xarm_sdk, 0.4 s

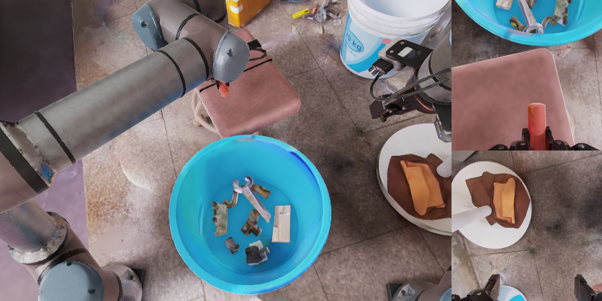R 353 -286 350, 31 -12 -94, -12 98 -16, 87. L 529 103 242, -1 0 -100, -29 96 0, 20. Camera -2 -11 874, 45 13 -88, 6 -99 -11
right.set_servo_cartesian([353.3, -285.9, 349.5, -170.3, 17.0, -170.1])
right.set_gripper_position(846)
left.set_servo_cartesian([529.1, 103.2, 242.1, 179.9, -0.4, -163.4])
left.set_gripper_position(191)

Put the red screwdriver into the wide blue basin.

left.set_servo_cartesian([375.3, 84.7, 252.9, 179.9, -0.3, -168.5])
left.set_gripper_position(0)
